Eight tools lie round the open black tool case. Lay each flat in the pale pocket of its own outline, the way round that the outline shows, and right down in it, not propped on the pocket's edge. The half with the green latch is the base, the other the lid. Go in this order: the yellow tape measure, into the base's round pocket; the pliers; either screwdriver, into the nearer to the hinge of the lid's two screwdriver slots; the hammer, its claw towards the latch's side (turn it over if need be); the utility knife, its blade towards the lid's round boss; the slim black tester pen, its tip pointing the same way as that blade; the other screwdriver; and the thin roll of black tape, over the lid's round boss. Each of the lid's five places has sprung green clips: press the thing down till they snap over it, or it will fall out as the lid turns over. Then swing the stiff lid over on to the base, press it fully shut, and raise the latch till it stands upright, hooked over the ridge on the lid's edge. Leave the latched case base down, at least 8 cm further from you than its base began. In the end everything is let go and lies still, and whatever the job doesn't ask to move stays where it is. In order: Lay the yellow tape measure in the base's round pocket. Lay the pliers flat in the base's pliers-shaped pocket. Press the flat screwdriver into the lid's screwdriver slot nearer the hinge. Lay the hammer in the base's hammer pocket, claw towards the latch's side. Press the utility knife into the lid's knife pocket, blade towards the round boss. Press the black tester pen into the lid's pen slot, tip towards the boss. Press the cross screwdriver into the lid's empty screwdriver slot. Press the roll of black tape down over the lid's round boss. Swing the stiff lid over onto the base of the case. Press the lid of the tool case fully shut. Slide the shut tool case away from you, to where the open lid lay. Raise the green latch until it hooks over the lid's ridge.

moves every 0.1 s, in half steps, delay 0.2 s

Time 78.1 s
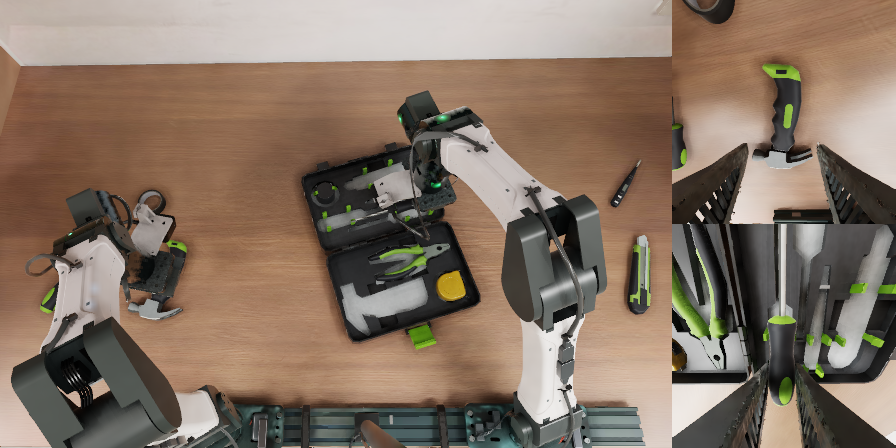C569 R537709340500600501471499596027 L415707303495599510598507481071

R492498501 L494558499487498492494
R494500501 L496552500489500493500
R496500502 L498542502491500495500
R498508500498500500490 L498522504
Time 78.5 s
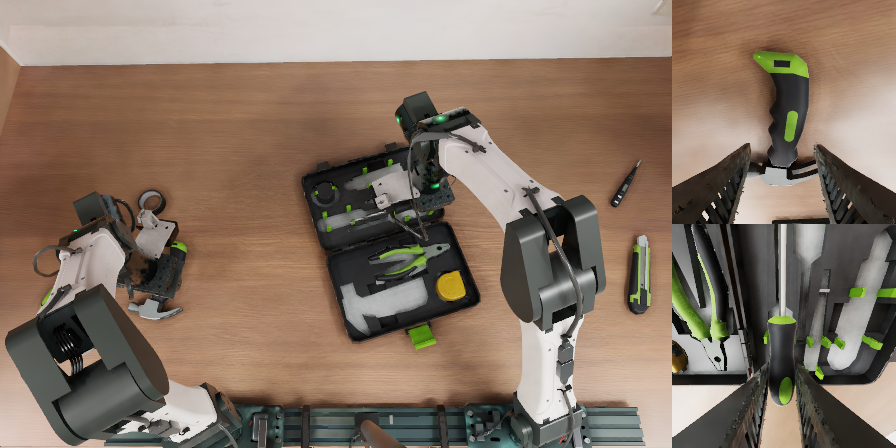C569 R536709340500600501471499596027 L414716302499600503598501482065

R500518498 L497506506
R500526496494500497490 L497496508
R503530492492500497490 L497494508
R503532488488500497490 L497494508
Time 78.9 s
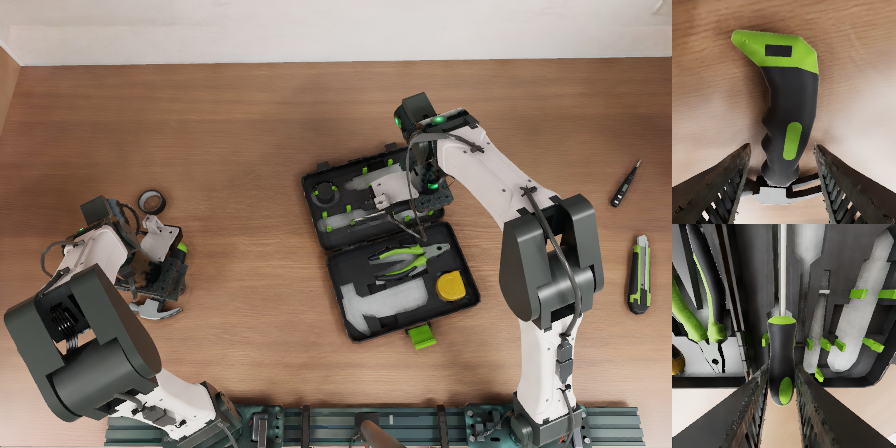C569 R536710340500600501471499596027 L414721301501600498598498482065

R503532488490500497490 L497494508
R503528492492500497490 L497494508
R503524492492500497490 L497496506
R503522492492500497490
